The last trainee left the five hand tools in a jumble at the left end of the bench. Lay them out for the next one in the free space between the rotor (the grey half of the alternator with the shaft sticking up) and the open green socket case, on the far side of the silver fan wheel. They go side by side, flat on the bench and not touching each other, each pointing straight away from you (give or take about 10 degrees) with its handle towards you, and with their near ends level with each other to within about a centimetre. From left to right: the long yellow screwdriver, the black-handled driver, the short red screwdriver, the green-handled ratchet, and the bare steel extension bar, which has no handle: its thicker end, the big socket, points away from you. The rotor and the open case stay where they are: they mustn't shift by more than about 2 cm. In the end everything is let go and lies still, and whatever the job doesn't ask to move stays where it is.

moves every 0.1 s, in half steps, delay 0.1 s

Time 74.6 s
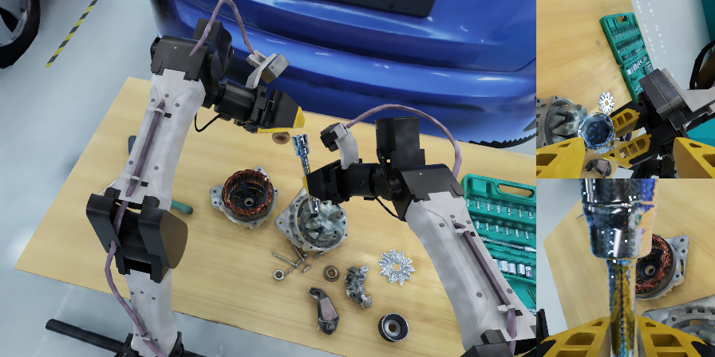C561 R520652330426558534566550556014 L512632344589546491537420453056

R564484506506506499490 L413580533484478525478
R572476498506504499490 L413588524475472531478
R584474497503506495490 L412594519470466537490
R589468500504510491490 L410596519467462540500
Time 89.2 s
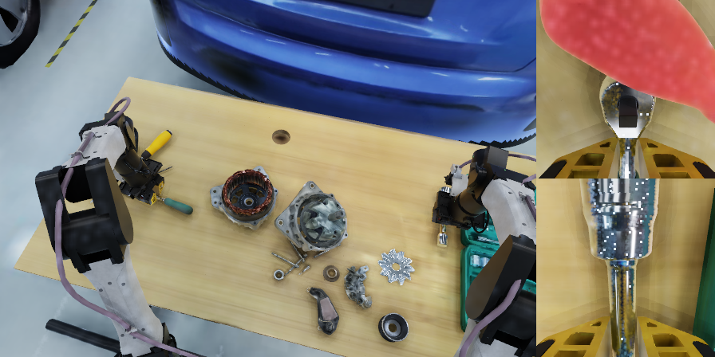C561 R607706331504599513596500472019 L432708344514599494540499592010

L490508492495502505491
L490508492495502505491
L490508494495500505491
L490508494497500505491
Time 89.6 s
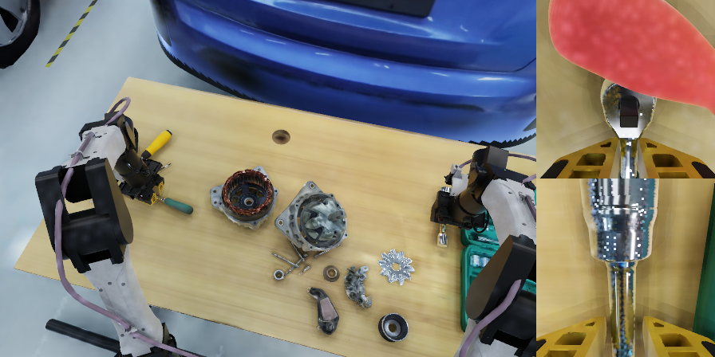C561 R607706331504599513596500472022 L432708344514599494540500592010

R500486498 L490492494497500505491
R500470498 L490478492495502505491
R500440500 L491450496498502507491
R502408508 L494420508
R482384511512496497500 L506386523513506503491
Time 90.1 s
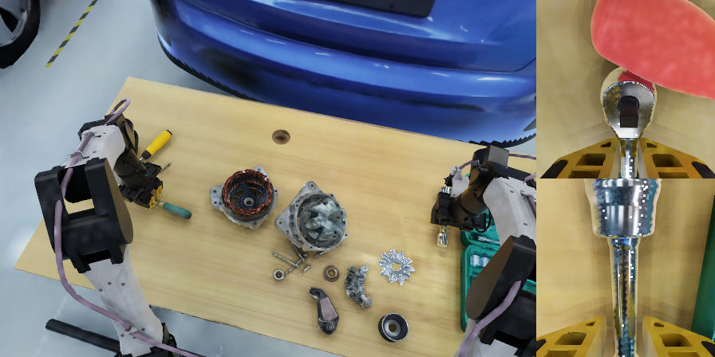C561 R606702329502600509596501472022 L431705340513598486540508591010

R458370507517490496500 L520362530521508503491
R429364496524480498529 L547356529525516502491
R402368490529470499529 L569362528529524499491
R385390478526464504514 L599380522526530495491
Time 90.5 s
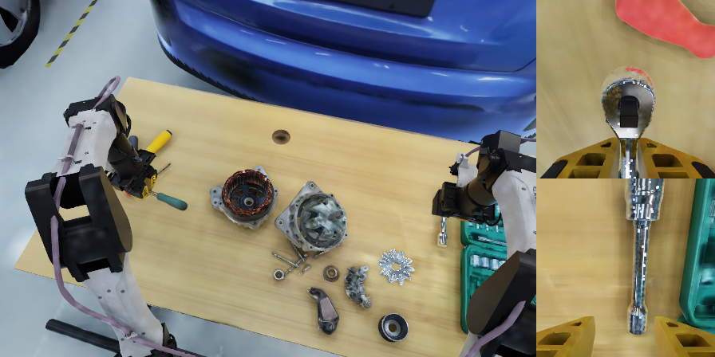C561 R601687328503599515597500476043 L433690340512599489542505591010

R380412475524460504500 L614392516525532492491
R390430475520464505500 L609408513522530490491
R401438476518466506500 L602418511522526488491
R412442477518470506500 L596426510522522488491
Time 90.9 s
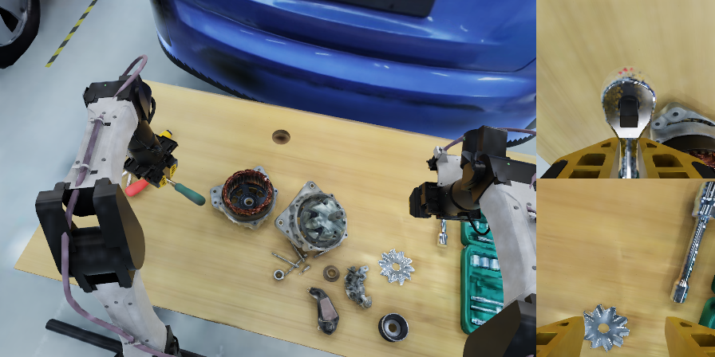C561 R584674325499597526600503494050 L447678341511599494555499584010

R413444477518470506500 L595430508519522487491
R411444475518470506500 L599428506519522487491
R413444477518470506500 L599428506519520485491
R413444475518470506500 L600426503519520485491
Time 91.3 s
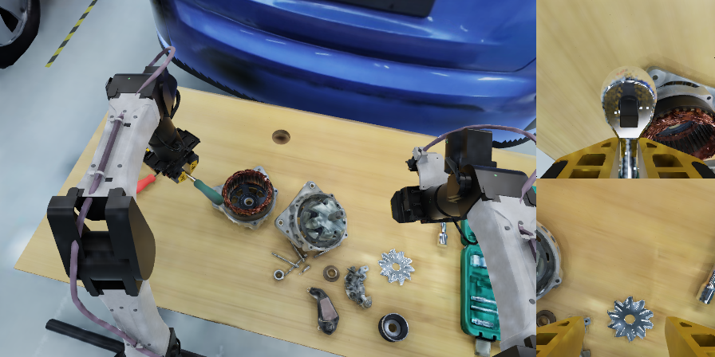C561 R571666321493594533600504508050 L459672340513599496564495577010

R413446475517470504500 L600426503519520485491
R412448473517470504500 L599426501518520483491
R414446473517470504500 L601426499518520483491
R416448472518472506500 L602428496516518481491
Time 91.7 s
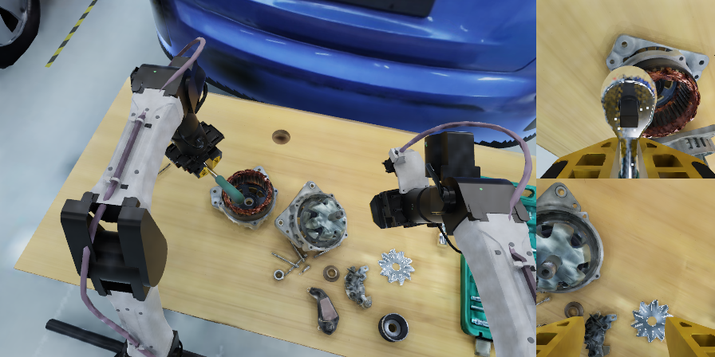C561 R558659319487591539597504522050 L472666340516599499572489569010

R416448472516472506500 L602432496514520482491
R414452473516472504500 L604440496512520482491
R412452473516472504500 L605454498510520481491
R416452472516472504500 L604470496506520482491
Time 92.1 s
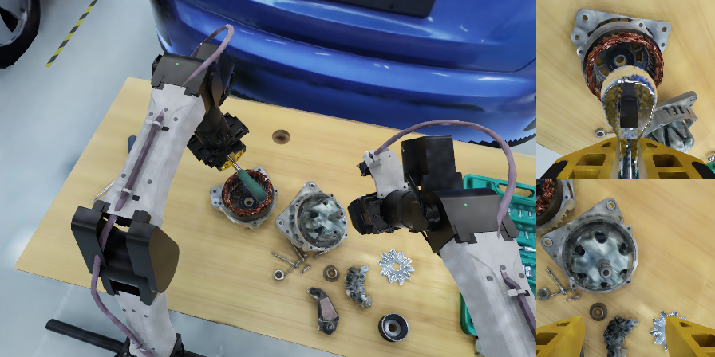C561 R546652315481588544594503535050 L485657339520598504578482560010

R420454477516476504500 L600492495502518485491
R425458482514482505500 L592504497500514485491
R432462486512486505500 L584508499500512485491
R457464493511494503500 L564504500501508487491
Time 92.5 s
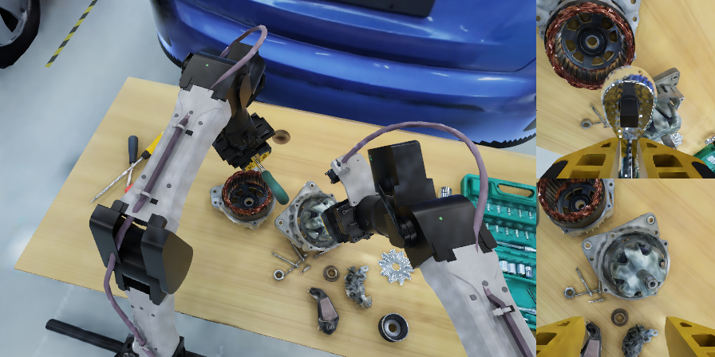C561 R533649312474586544588502547050 L497656338524597504582478553010

R469470502511498503500 L551510499499506490491
R473478509511500503500 L545516499499506490491
R471482509509500504500 L542524495498506490491
R475490506507500502500 L538526488494506493491
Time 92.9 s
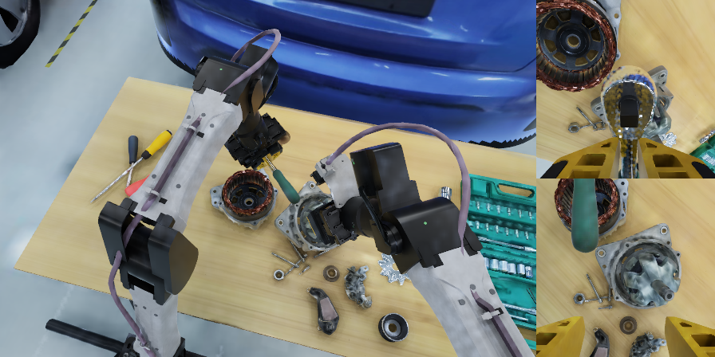C561 R527648312472584546587501550050 L502658340526596506582475551010

R481494505 L536516487494506493491
R487502505 L532512490496504493491
R489510507 L531514492496504493491
R489516507 L529516491496504493491
